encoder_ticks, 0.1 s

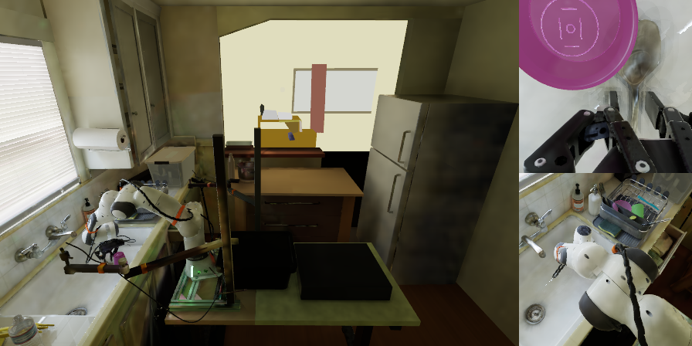R joints 8 55 -24 -99 48 151 -5, 637 -175 19, 12 2 -99, 68 73 10, 31. Camera -379 1182 1177, 2 -93 -37, -100 -2 0
2141,2673,1771,926,2596,3760,1991,31

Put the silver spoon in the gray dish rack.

2141,2679,1771,932,2598,3761,1998,30
